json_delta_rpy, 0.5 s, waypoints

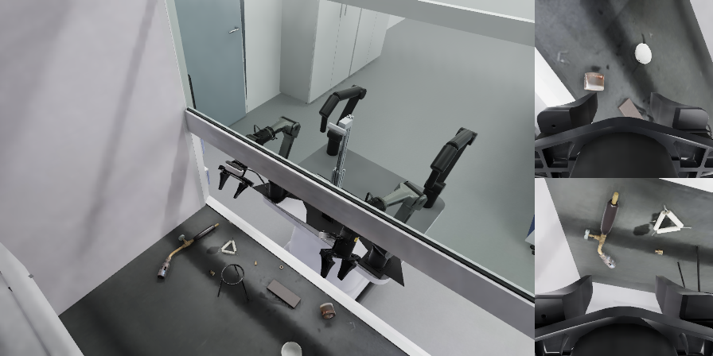R 329 -271 204, 71 5 -71, -21 97 -14, 70. L 340 258 190, 63 11 -77, 71 -48 51, 70. Camera 889 480 1155, -53 -50 -69, -69 73 0

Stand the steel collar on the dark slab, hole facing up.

{"right": {"position": {"x": 8.1, "y": -10.1, "z": -51.9}, "rotation": {"roll": 5.8, "pitch": 10.6, "yaw": -9.9}, "grip": 0.82}, "left": {"position": {"x": 23.6, "y": 19.7, "z": -111.7}, "rotation": {"roll": 15.1, "pitch": 18.8, "yaw": 1.9}}}
